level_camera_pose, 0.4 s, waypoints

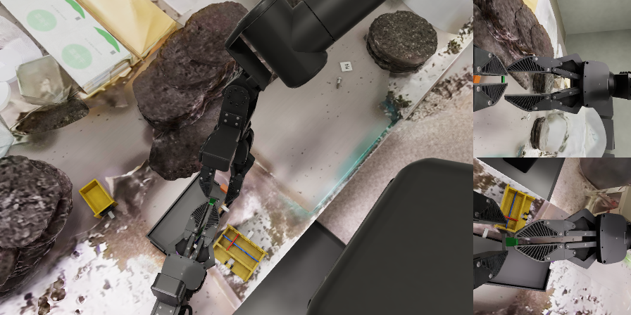R -42 695 155, -19 83 -53, -94 0 33, 36. L -53 697 121, 32 19 93, 95 0 -32, 11. Camera 946, 0 95 31, 100 0 0
R490674289481583447406500533036 L487674280532519593595500468011

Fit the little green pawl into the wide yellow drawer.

R491669292481583447406500533036 L487674280532519593595500468000
